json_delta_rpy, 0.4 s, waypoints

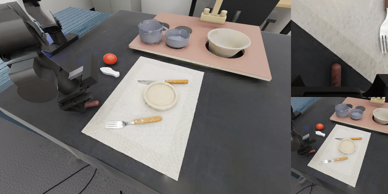R 401 -283 19, 27 21 -94, 61 -80 -1, 45. Camera 702 -397 373, -25 54 -81, 91 41 -2

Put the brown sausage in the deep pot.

{"arm": {"position": {"x": 0.3, "y": 3.0, "z": -4.8}, "rotation": {"roll": 0.2, "pitch": 0.6, "yaw": -0.2}}}
